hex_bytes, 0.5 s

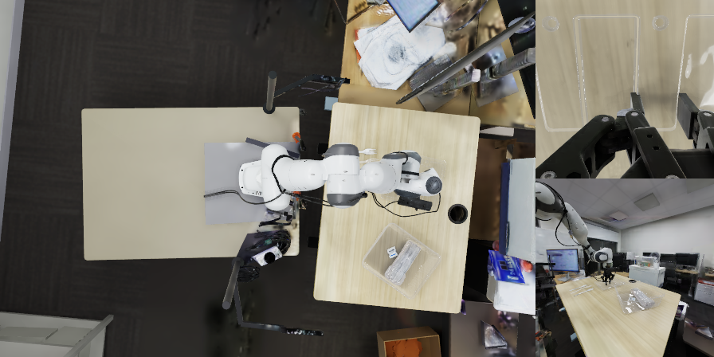R 663 2009 -28, 0 100 0, -98 0 22, 35. Camera 2023, 2 100 0, 100 -2 0

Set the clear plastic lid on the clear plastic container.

85D7FA2B7800800800FFE
